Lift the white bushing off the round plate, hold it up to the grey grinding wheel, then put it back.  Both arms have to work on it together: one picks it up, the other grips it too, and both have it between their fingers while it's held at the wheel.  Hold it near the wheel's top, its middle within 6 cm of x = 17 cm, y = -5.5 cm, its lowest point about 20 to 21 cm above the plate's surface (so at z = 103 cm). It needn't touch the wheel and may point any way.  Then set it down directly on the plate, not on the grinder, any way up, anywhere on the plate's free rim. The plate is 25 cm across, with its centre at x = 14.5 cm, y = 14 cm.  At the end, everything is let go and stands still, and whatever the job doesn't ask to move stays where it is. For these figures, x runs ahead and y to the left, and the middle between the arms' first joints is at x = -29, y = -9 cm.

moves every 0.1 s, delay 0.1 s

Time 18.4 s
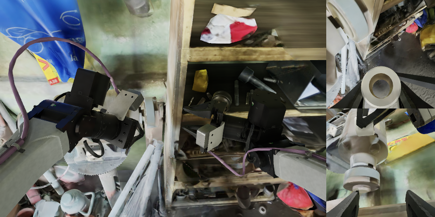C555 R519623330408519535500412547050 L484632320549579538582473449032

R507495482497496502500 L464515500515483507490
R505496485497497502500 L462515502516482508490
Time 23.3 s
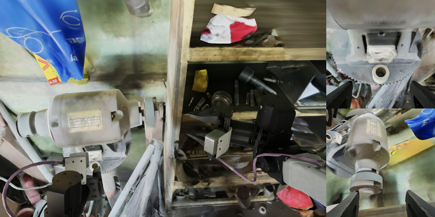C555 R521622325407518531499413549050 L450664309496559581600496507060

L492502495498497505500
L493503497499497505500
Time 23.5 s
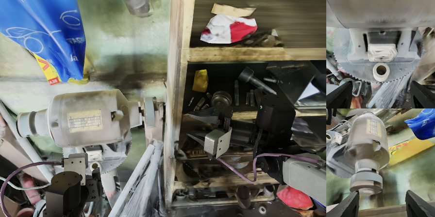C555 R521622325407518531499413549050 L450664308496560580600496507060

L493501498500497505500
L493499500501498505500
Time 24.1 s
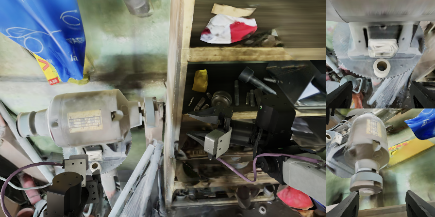C555 R521622325407518531499413549050 L450665307496561579600497507060

L493497501502498505500
L493497501502498505500
L493498501502498505500
L493498501502498505500
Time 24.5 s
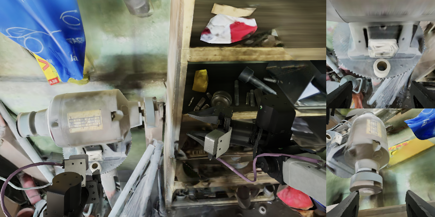C555 R521622325407518531499413549050 L450665307496561579600497507060

L493498501502498505500
L492498501502498505500
L493498501502498505500
L493498501502498505500
L493498501502498505500
L493498501502498505500
L493498501502498505500
L493498501502498505500
L493498501502498505500
L493498501502498505500
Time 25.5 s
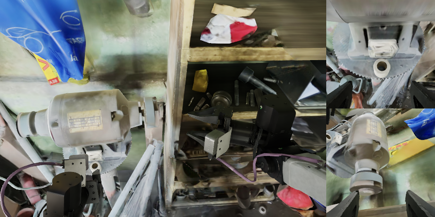C555 R521622325407518531499413549050 L450665307496561579600497508060

L493498501502498504500
L495499501501498503500
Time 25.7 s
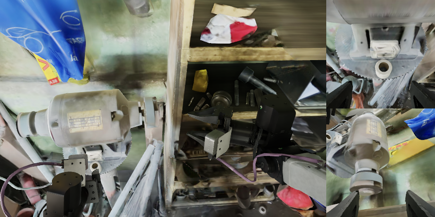C555 R521622325407518531499413549050 L449664308494560580600499509060

L497501500
L498502499
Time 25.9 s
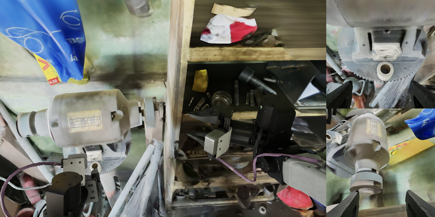C555 R521622325407518531499413549050 L448664308493559580600499510060

L499502499
hold
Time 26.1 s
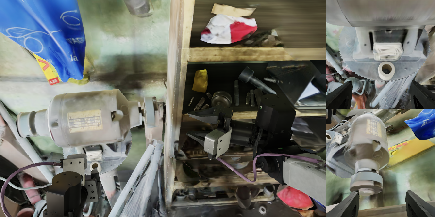C555 R521622325407518531499413549050 L448664308492560580599500510060

hold
hold
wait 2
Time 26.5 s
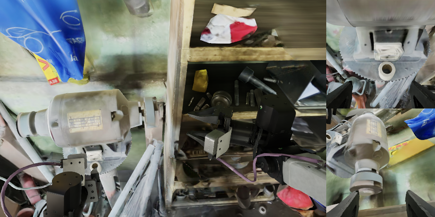C555 R521622325407518531499413549050 L448664308492560580599500510060

hold
hold
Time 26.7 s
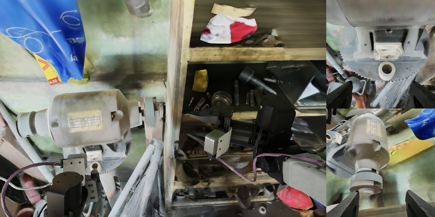C555 R521622325407518531499413549050 L448664308492559580599500510060

hold
hold
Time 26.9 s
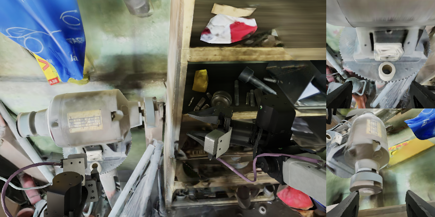C555 R521622325407518531499413549050 L448664308492559580599500510060

L500501499
L499501498
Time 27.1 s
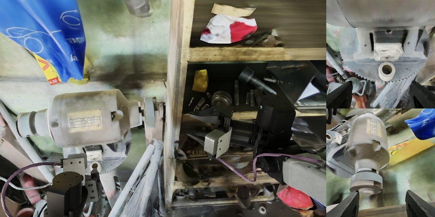C555 R521622325407518531499413549050 L448664308492559580599500510060

L500501499
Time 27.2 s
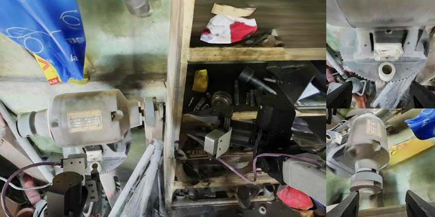C555 R521622325407518531499413549050 L448664308492559580599500510060

done
